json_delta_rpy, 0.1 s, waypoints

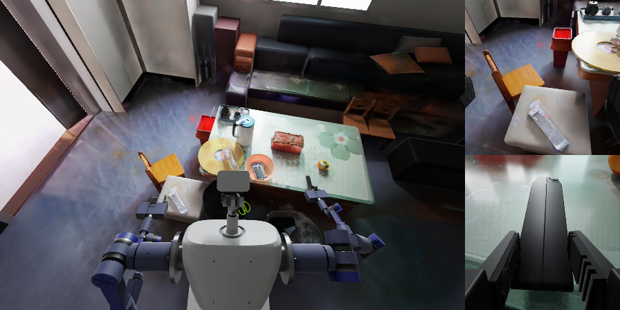R 584 -623 50, 89 6 -45, 6 -100 0, 29. L 374 435 319, 92 2 -39, 0 -100 -3, 82. Camera -116 18 1504, 56 -2 -83, 0 -100 3

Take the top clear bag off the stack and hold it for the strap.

{"right": {"position": {"x": 0.1, "y": -0.6, "z": 0.1}, "rotation": {"roll": 0.0, "pitch": 0.5, "yaw": -0.2}, "grip": 0.23}, "left": {"position": {"x": 51.7, "y": -61.8, "z": -137.8}, "rotation": {"roll": -11.2, "pitch": 10.4, "yaw": -0.5}}}
